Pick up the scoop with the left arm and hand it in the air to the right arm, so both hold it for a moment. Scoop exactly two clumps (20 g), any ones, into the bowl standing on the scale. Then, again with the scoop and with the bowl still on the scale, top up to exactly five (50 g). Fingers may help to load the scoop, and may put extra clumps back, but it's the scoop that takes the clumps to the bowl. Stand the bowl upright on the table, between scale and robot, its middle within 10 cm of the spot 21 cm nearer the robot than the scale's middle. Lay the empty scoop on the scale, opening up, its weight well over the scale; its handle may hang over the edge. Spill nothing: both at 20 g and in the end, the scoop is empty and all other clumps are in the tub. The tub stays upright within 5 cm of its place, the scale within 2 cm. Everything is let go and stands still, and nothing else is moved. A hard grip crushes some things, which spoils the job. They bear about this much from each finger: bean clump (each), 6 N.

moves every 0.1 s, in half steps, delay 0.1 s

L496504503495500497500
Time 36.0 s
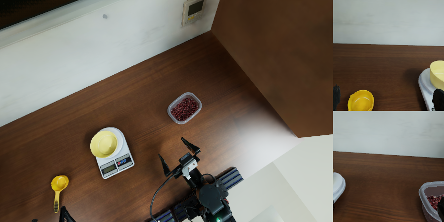C572 R503638261442511581581499559095 L402638208460511591591494540095

L494506503490502497500
L488512510477502492500
L485506515471506491500
L482492522469508490500
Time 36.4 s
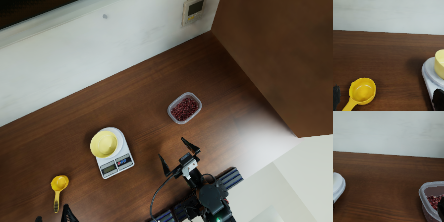C572 R503638261442511581581499559095 L400645208461524589590493542095

L478482524468510492500
L479486527466512491500
L476486528465512493500
L472486531467512494500
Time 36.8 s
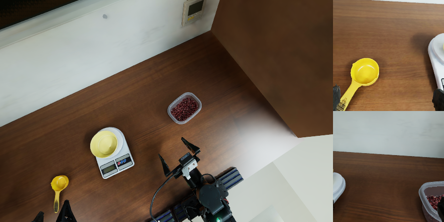C572 R503638261442511581581499559095 L397650210467550580590493542095

L470484531467512494500
L467486532467512494500
L466486534467512494500
L463488535469510495500
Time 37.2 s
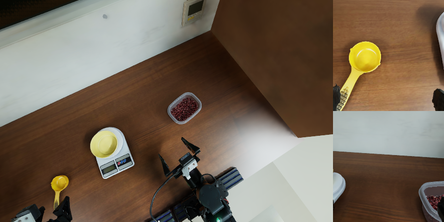C572 R503638261442511581581499559095 L394655212478573565592493539095

L459490535467510494500
L456490536466508496500
L453494536466508496500
L452498535465508497500
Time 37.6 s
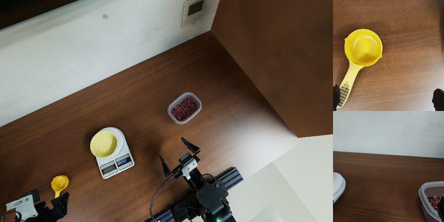C572 R503638261442511581581499559095 L392659215489587548592491537095

L452500535465508497500
L453502536466510496500
L461500536470510497500
L466498534479510500500
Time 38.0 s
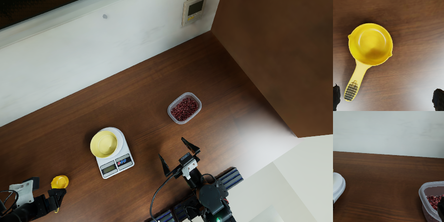C572 R503638261442511581581499559095 L386663217500598522592491537095

L470496531483508502500
L472496528486508501500
L472498528486506501500
L474498527486506501500
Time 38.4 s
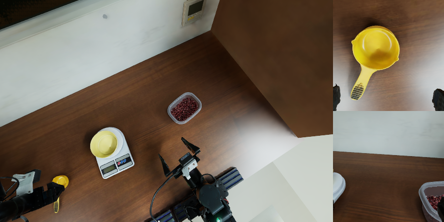C572 R503638261442511581581499559095 L383664219505599509593492536095

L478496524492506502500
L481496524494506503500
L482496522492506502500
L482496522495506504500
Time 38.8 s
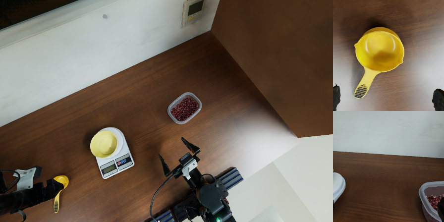C572 R503638261442511581581499559095 L382665220508600501593492536095

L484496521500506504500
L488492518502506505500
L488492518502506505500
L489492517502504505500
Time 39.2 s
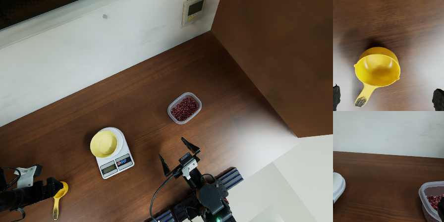C572 R503638261442511581581499559095 L381666220508600499593493535095

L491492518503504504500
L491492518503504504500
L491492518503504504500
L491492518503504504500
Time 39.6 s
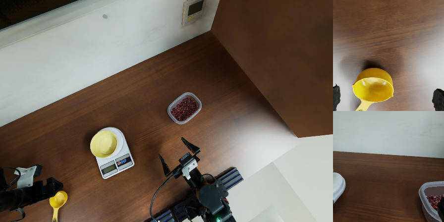C572 R503638261442511581581499559095 L381666220508600499593493535095

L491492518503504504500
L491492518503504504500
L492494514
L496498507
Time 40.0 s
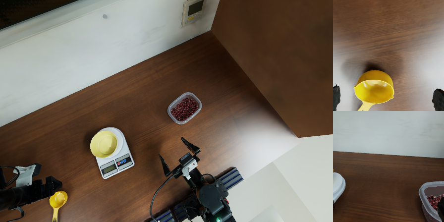C572 R503638261442511581581499559095 L380665222507600500594493534095

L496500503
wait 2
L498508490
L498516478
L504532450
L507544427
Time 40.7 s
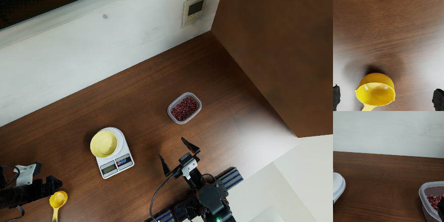C572 R503638261442511581581499559095 L380667222506600500594494533095

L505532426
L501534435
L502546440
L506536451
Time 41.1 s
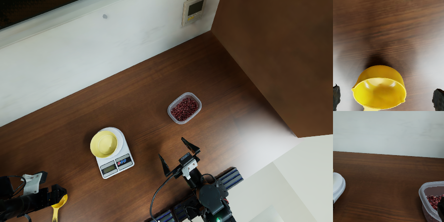C572 R503638261442511581581499559095 L381675213507600500594494533095

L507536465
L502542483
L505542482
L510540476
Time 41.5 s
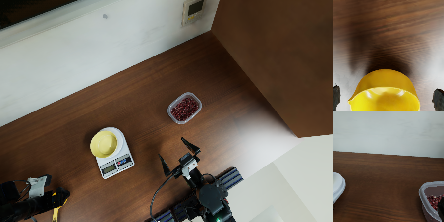C572 R503638261442511581581499559095 L380681210505600502595495532095

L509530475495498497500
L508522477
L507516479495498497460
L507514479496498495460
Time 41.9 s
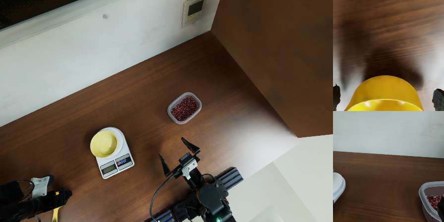C572 R503638261442511581581499559095 L381684210505600501595495531085

L509514480497498496460
L508514481497498496460
L509514480497498496460
L509514480497498496460
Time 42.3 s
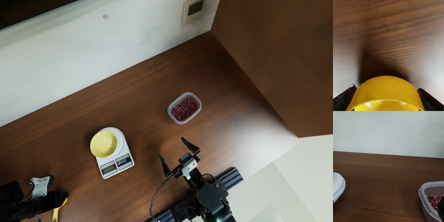C572 R503638261442511581581499559095 L381684210505600501595495531062

L509496480496494495490
L509480480496492495490
L509450487497486496490
L505422503504480502490
L496410520510478507490
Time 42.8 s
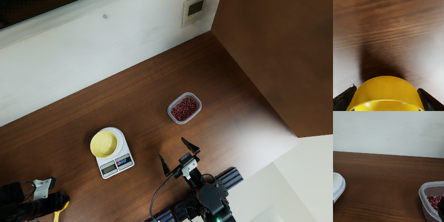C572 R503638261442511581581499559095 L384681206510599495594492533062

R497500496501500498500 L508414536512474504490
R496498495500498496500 L531426544510474498490
R497498494 L547432548510472494490
R494494490503500490460 L555434554514470491490
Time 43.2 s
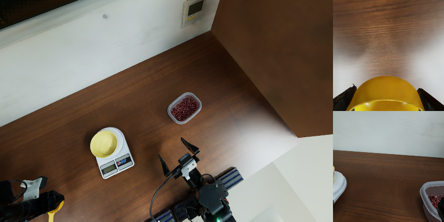C572 R503639260441512580580499559095 L386670210510599496591493541062

R491488486504498488460 L559434559515468490490
R491476486509500487475 L566438560513466489490
R498466492511502492492 L552450548512470490490
R497462489510502490500 L553450546513470489490
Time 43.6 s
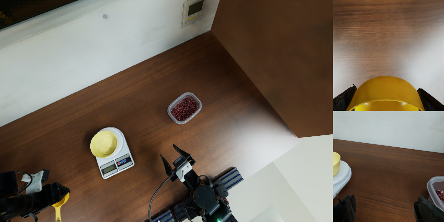C572 R500642257439517577577494563050 L395663217514599499586488550062

R496466486510502485500 L557446546511470488490
R490462481511500483500 L567440556512470486490
R498466490509504487500 L554450547511474488490
R499468493509506487500 L556456543510472485490
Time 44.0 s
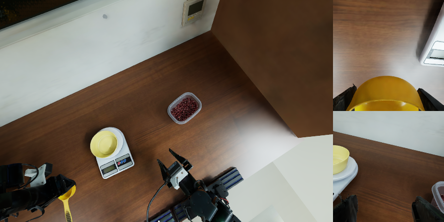C572 R497640254436520575574487566049 L403658224518598502580484557062

R498468490508504484500 L562458545507470483490
R492468485509502482500 L572456552508470481490
R498466492509506487500 L559466543506474485490
R499468493509506487500 L558474540501472480490
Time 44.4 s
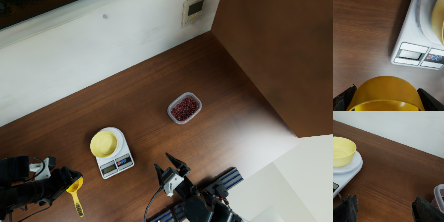C572 R494640249436525572568477569049 L413652232523597508573478565062

R498468492508506486500 L564478545500470479490
R491466486508504484500 L574476553501470478490
R495466493508506489500 L563482540499474481490
R496466495507506490500 L560482541498472478490
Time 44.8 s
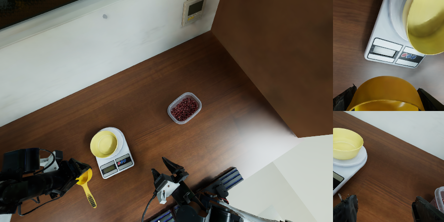C572 R491639246436531571563468571049 L423649238528595511564473572062

R495464493507506490500 L562484549498470478490
R489464487507502488500 L574484557499470477490
R491466491506504494500 L562486545500476479490
R494466494506506497500 L561486544498474478490
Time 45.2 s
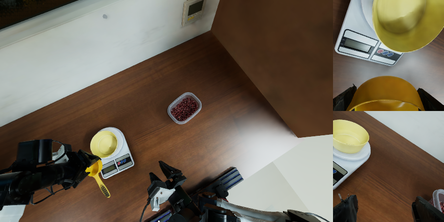C572 R489638242438536570557459571049 L433648246533593513554469578062

R492466494505506496500 L565484548498472478490
R489466492505504496500 L576484557497472476490
R491466495 L562488542496476478490
R494468499503506504500 L556490539496476478490
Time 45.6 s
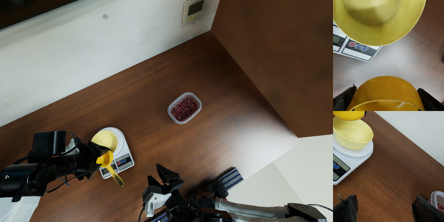C572 R488637240439539569552453572049 L443646253539591517544466583062

R497470501503506504500 L551490536495478479490
R496470500501504503500 L553488537497480480490
R496472500500504504500 L549490531496482482490
R495470502501504507500 L539490525495484484490
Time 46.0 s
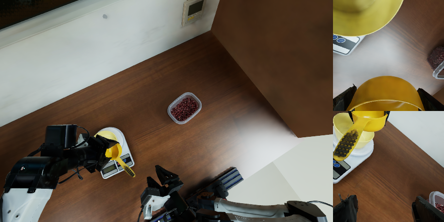C572 R487637239440540570550451571049 L450646259543588520534464587062

R495472502501504507500 L530492520496486486490
R496472503501504507500 L525492518498488487490
R496472503501504507500 L523492517499490488490
R496472503501504507500 L523492517499492488490
